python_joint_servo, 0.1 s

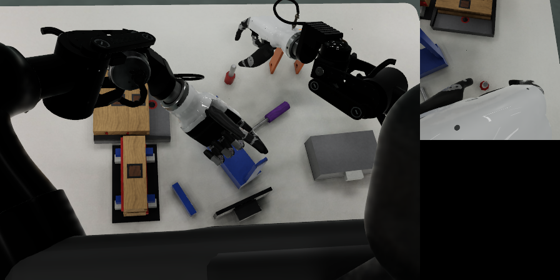R joints 61 -5 20 52 -85 9 -20, 543 -30 117, 4 60 -80, 99 9 11, 54, tips -36 108 225, -28 177 203, -40 120 159, -60 125 150, -80 130 142. L joints -96 29 27 -87 -26 -37 24, 253 -11 259, -52 -84 13, 34 -35 -88, 56, tips 36 108 226, 29 180 206, 41 123 159, 61 128 151, 82 134 144. Camera 5 181 879, 39 -16 -91, -6 -99 14
right.servo_j([1.066, -0.089, 0.341, 0.902, -1.492, 0.156, -0.352])
right.gripper.move(0.054)
right.move_thumb(-0.036, 0.108, 0.225)
right.move_index(-0.028, 0.177, 0.203)
right.move_middle(-0.040, 0.120, 0.159)
right.move_ring(-0.060, 0.125, 0.150)
right.move_little(-0.080, 0.130, 0.142)
left.servo_j([-1.673, 0.498, 0.472, -1.517, -0.452, -0.650, 0.412])
left.gripper.move(0.056)
left.move_thumb(0.036, 0.108, 0.226)
left.move_index(0.029, 0.180, 0.206)
left.move_middle(0.041, 0.123, 0.159)
left.move_ring(0.061, 0.128, 0.151)
left.move_little(0.082, 0.134, 0.144)

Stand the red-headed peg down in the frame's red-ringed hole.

right.servo_j([1.053, -0.065, 0.358, 0.877, -1.473, 0.151, -0.361])
right.gripper.move(0.059)
right.move_thumb(-0.036, 0.108, 0.224)
right.move_index(-0.028, 0.177, 0.204)
left.gripper.move(0.061)
left.move_thumb(0.036, 0.109, 0.226)
left.move_index(0.029, 0.179, 0.206)
